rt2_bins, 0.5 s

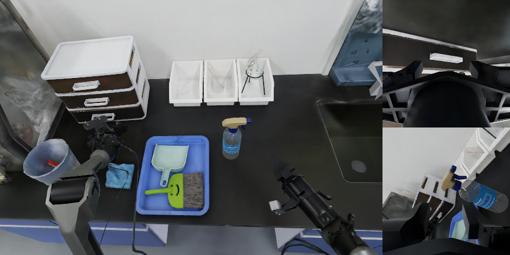R 317 -170 232, 86 51 -7, 16 -39 -91, 44. L 521 448 99, 74 46 -50, -54 84 -4, 84. Camera -8 -4 852, 58 11 -81, 7 -99 -9

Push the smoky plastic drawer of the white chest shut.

0 128 128 128 128 128 128 123 128 128 127 128 128 127 0
